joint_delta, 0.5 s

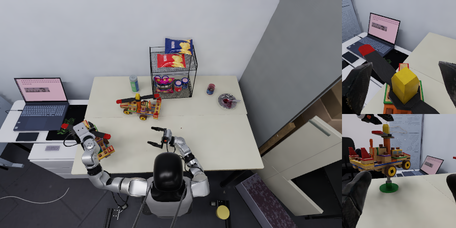R joints -40 -8 24 18 31 -2 49, 308 100 182, 16 96 22, 99 -16 0, 82. L joints -24 75 47 -1 -76 71 34, 296 455 311, 78 57 -24, 59 -81 0, 74. Camera -157 8 1169, 53 -2 -85, -1 -100 2

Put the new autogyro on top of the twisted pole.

R500500500500500500500501 L493482579448385599626501
